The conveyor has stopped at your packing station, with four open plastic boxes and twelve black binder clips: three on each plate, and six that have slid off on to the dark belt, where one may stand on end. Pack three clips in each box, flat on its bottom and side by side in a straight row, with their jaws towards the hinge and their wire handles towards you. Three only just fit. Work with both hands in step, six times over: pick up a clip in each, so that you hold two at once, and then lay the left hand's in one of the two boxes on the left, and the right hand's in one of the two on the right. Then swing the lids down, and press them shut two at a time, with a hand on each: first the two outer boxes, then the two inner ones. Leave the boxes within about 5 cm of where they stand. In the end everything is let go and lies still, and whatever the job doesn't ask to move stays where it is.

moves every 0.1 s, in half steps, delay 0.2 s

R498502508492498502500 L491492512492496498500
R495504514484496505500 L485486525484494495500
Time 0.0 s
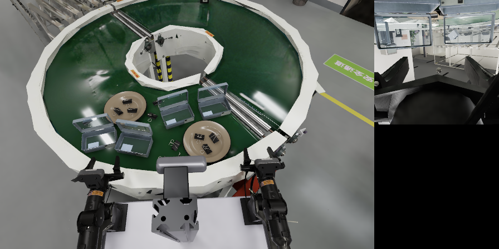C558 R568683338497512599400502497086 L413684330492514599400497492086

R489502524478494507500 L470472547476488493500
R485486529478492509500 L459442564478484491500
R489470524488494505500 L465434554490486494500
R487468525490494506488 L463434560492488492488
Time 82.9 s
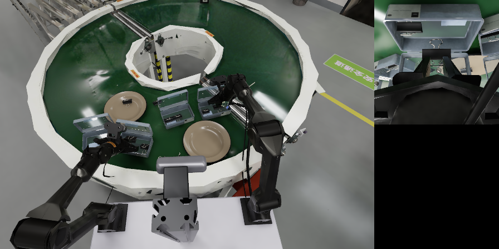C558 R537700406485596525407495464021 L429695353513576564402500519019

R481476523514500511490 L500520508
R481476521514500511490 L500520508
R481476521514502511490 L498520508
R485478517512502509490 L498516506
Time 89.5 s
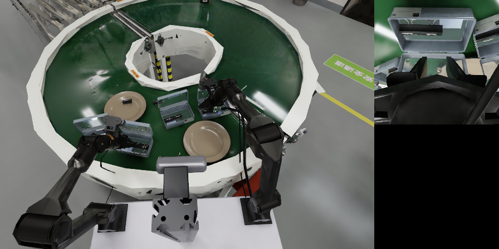C558 R523697398480594527412495454029 L427689352511584553402501518028

R458494452498482496504 L479454527498494500505
R454496446498480496500 L478458545496492500505
R447498438498478496500 L475450561496490502500
R458498452498482496500 L480464545496492500500
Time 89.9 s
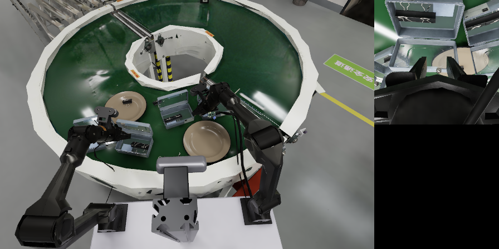C558 R514695390479594525417496444031 L424678355509585552401502514031

R458500452500482496500 L482478551496490500500
R454500450500480496500 L481486563496490500500
R447500440498476496500 L478486579496488500500
R458500456500482498500 L481488559498490500500
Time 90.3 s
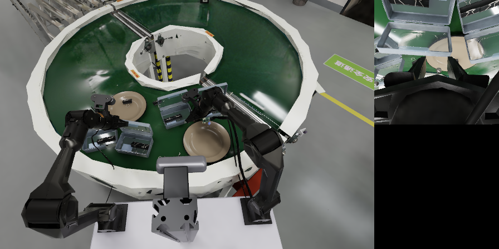C558 R506695381477595523424497435032 L421673364506586551401501510032

R458502454500482496507 L483496559500490500506
R454502450500480496507 L483502565500490500506
R445502441500478496500 L480504579500488500500
R458502454498482496500 L483500557502492500500
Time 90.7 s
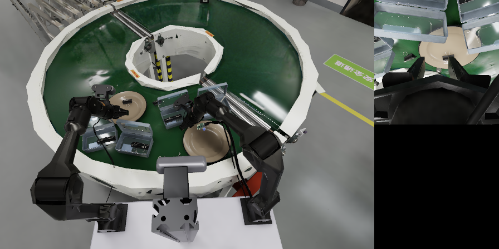C558 R498694373476595520431498428036 L419673375504587549400501505036

R460504454498482496500 L483508555502490500500
R456504450498482494500 L483512559502490500500
R447504442498478494500 L483518573504488500500
R460504454498482496500 L485508555506492500500
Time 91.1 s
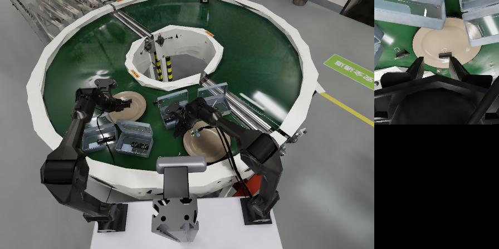C558 R489694365475595518440499420038 L417677386501588547400501500038

R460506456498484494500 L485508555506492498500
R454508454498482494500 L483510559508490498500
R445508443498478494500 L481516569508488498500
R458510456498482494500 L486506551508490500500
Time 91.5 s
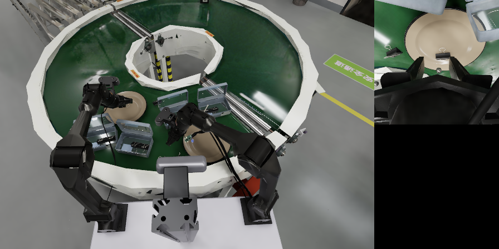C558 R481693357474595516448500414038 L416684395500589545400502496038

R458514456498482494500 L484504551508492500500
R458516458498482492500 L484500553510492500500
R458518458498482492500 L483498557510492500500
R464516462498484492500 L484494549510492500500
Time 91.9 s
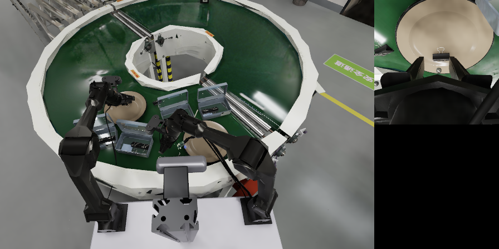C558 R473694349473595513458501409038 L415692404498590543400502491038

R471518471498488494500 L484486541510492500500
R479518479498490494500 L484478533510494500500
R483518485498492494500 L487470527510494500500
R487516487500492494500 L487466523510496500500
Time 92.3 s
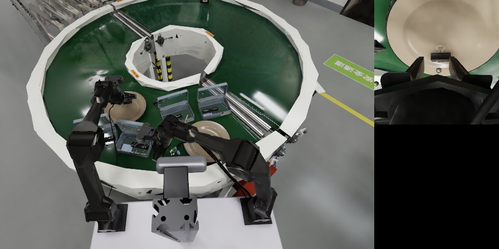C558 R466696342474596510466501406038 L414699411497590543401503487038

R490514490500492496500 L487464519510496500500
R492512490500492496500 L487464515510496502500
R490512492500492496500 L487464513508496502500
R488512491500494496500 L487462513510496500500
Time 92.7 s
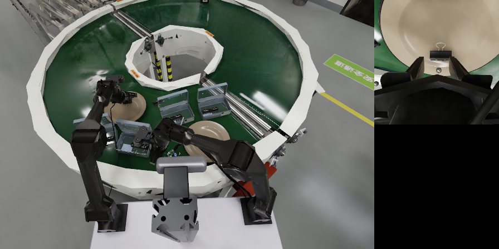C558 R464698340475596509468501405038 L413702415497590543401503486038

R490510494500494496500 L487458511510498500500
R496506498 L490454508510498500500
R500504500 L490450506510498502500
L490450504510498502500
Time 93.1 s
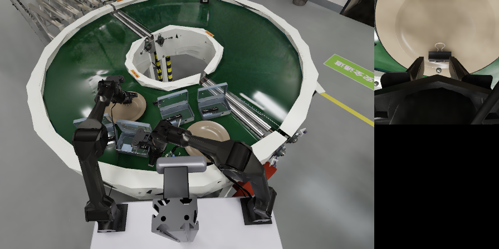C558 R462699339475596509471501404038 L413704417496590543401503485038

R504504500 L490450502510498502500
R504504500 L490450502510498500500
R504502500 L494452502508500500500
L494462502506500500500
